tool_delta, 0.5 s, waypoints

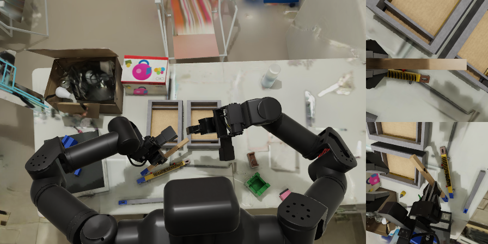R 23 1032 328, -62 78 8, -77 -58 -26, 30. L -105 1206 263, 29 96 2, 53 -14 -83, 16. Camera 1308, -1 94 33, 100 1 0

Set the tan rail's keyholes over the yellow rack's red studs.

R499501500500500500501 L471493523508481514484
